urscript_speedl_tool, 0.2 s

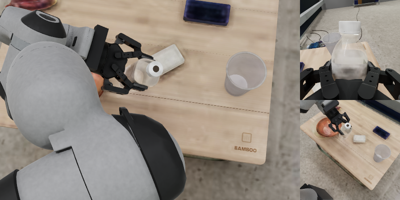R -12 850 303, 88 43 -18, -25 11 -96, 57. Camera 1047, 0 96 27, 100 0 0

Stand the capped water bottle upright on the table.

speedl(in_tool([-0.073, -0.019, -0.013, 0.19, 0.64, -0.22]), a=5)
rq_move(204)
